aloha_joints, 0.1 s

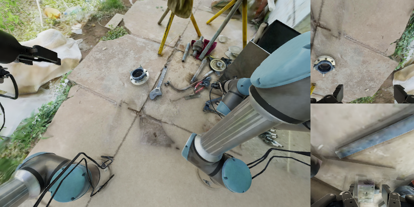R joints 52 -72 141 -189 -76 -24, 503 -448 21, 52 -10 -85, 19 98 0, 52. L joints 72 -125 112 -102 -83 -15, 375 359 407, 45 -1 -89, 2 100 0, 88. Camera 64 11 736, 41 -4 -91, -4 -100 2
[1.258, -2.189, 1.948, -1.787, -1.445, -0.257, 1.00, 0.905, -1.250, 2.463, -3.292, -1.323, -0.410, 0.59]

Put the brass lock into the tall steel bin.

[1.258, -2.189, 1.948, -1.787, -1.445, -0.257, 1.00, 0.923, -1.230, 2.432, -3.284, -1.332, -0.393, 0.59]
